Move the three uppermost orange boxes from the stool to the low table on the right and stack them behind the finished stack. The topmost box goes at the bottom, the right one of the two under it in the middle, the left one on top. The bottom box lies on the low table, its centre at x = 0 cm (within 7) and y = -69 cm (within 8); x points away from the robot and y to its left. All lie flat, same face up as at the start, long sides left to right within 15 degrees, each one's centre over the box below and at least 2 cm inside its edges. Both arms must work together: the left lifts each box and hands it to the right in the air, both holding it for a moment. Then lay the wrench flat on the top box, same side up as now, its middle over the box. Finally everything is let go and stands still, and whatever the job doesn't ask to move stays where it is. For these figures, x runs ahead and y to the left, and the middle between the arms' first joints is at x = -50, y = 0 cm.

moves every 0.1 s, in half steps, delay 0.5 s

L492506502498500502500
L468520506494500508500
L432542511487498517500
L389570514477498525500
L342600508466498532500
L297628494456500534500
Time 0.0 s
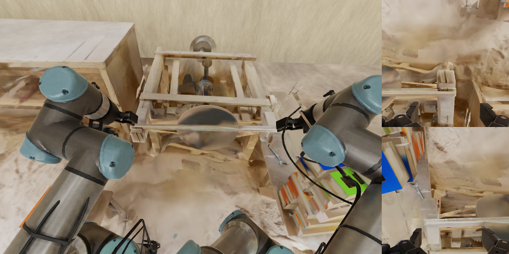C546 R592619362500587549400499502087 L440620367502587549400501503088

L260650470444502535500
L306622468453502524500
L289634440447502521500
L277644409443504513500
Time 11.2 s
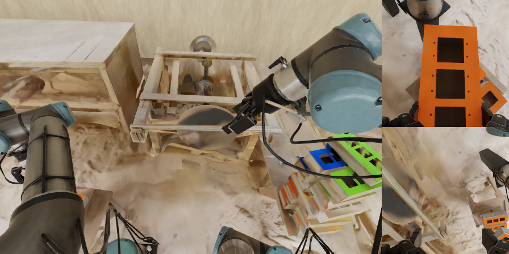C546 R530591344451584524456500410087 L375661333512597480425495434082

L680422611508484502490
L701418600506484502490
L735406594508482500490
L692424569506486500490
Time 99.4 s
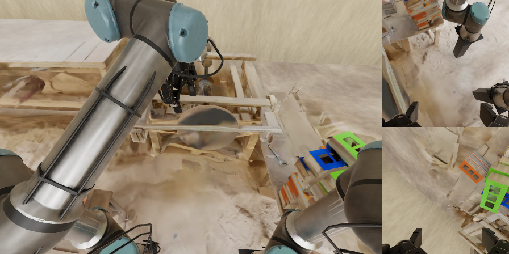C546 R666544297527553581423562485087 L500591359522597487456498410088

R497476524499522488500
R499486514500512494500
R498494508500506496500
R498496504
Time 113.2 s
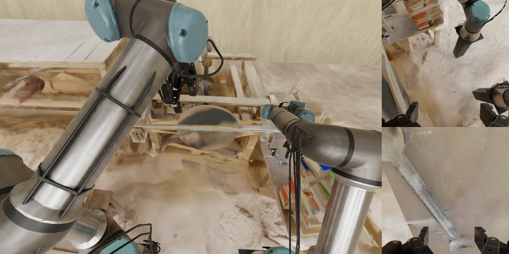C546 R632720400490588455599503484070 L500591359522597487456498410088

R498500502500500500460
R498500502500500500460
R500500500500500500467
R500500500500500500467
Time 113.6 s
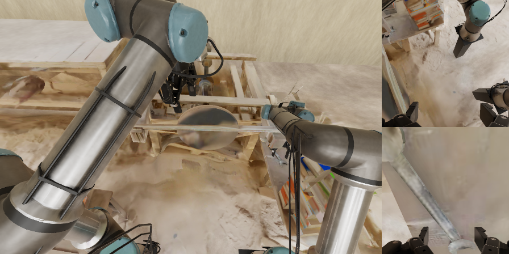C546 R632720400490588454599503484058 L500591359522597487456498410088

R500500500500500500467
hold
hold
hold
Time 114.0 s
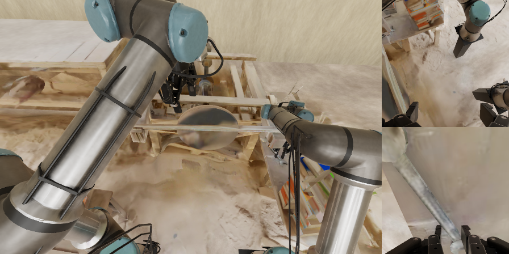C546 R632720400489588454599503484033 L500591359522597487456498410088

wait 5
R504500500500510500490
R506500500500520500490
R510500500500530500490
R512502497500536500490
R514502497500540500469
R516502497500542500470
R500500500500500500476
R500500500500500500495
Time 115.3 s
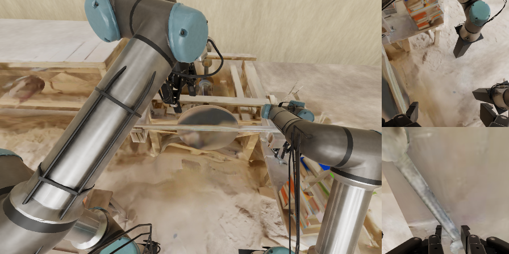C546 R632720401488588454598503480031 L500591359522597487456498410088

hold
hold
R502494502502500500540
R500488502502500500540
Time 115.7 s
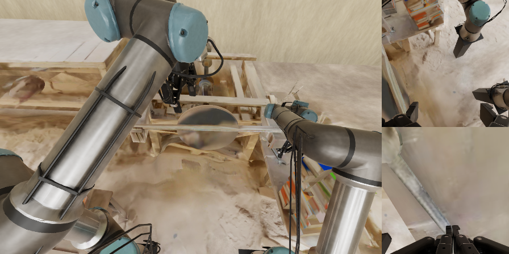C546 R632719401485588455596503473000 L500591359522597487456498410088

R498488506502500498540
R498490508504500498540
R497492510504500496540
R497494510504500496537
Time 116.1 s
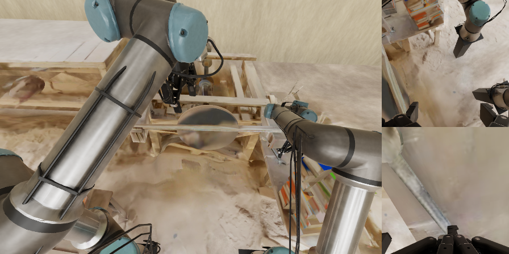C546 R632719401485588455596503473000 L500591359522597487456498410088

R497496510504500496524
R496498508504500498524
R496498506504500498517
R496498506
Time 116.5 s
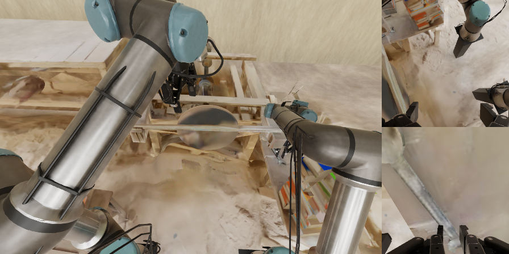C546 R632718402485588456596503473040 L500591359522597487456498410088

R496498504
R496498506504500498500
R496498506
R496498506
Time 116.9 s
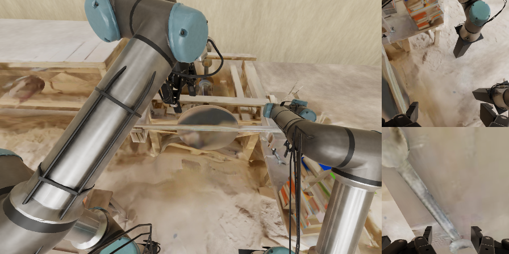C546 R632718403486589457596502473064 L500591359522597487456498410088

R498498506504500496500
R498498506
R498498506
R498498504
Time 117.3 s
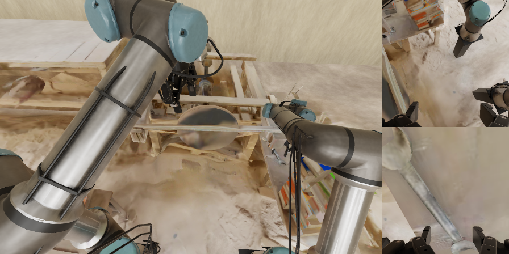C546 R631719404487590458596502473064 L500591359522597487456498410088

R498498504
hold
hold
hold
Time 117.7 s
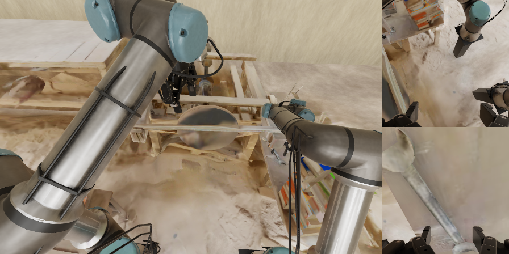C546 R631719404488590459596501473064 L500591359522597487456498410088

hold
R500502500
R500506500
R498510498
R498514498
R498512498502500500474
R498510498500500500474
R498508498500500500474
R500506498
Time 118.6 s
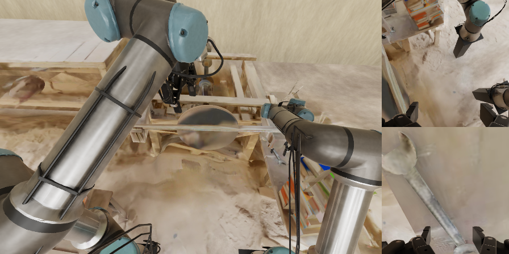C546 R630719405489591460596500473064 L500591359522597487456498410088

R500504498500500500486
R500504496
R500504496
hold
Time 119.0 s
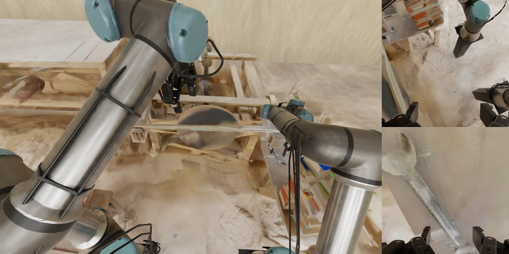C546 R630720405489591460596500473053 L500591359522597487456498410088

hold
hold
hold
hold
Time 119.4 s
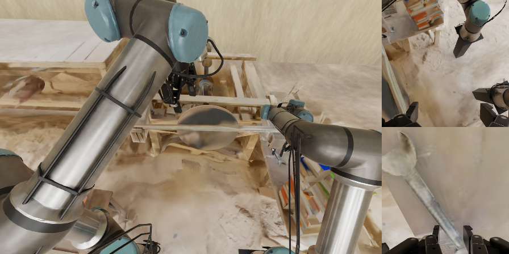C546 R630721405489591460596500473038 L500591359522597487456498410088

R508498502
R516498503502504500500
R524498505
R530498507504506498500
R534500506506506498500
R536500506506506498500
R536500506506508498500
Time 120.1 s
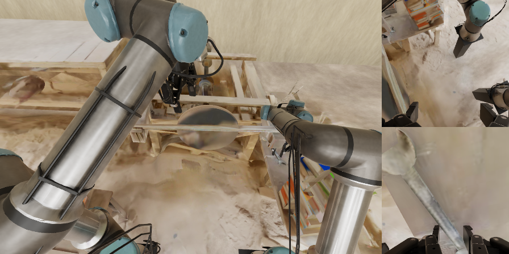C546 R630721405489591460596500473038 L500591359522597487456498410088

R536500506506508498500
R536500506506508498500
R534500506506506498500
R528500505504506498500
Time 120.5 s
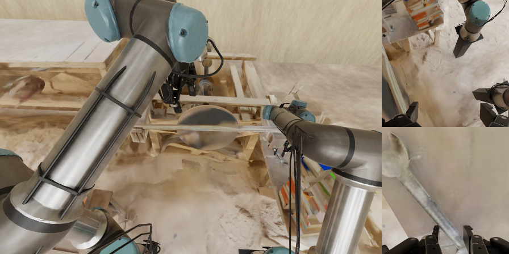C546 R634721405488592462596500471039 L500591359522597487456498410088

R526500505
R526500505504504500500
R524500505
R524500505504504500500
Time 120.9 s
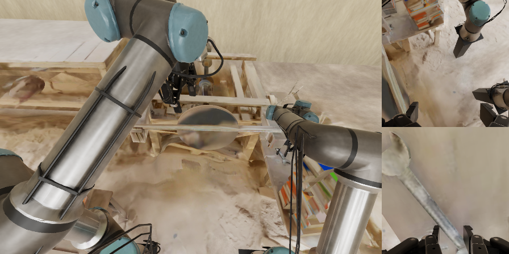C546 R638721406488593465595500468039 L500591359522597487456498410088

R522500505
R522500503502504498500
R520500503
R518500503502504498500
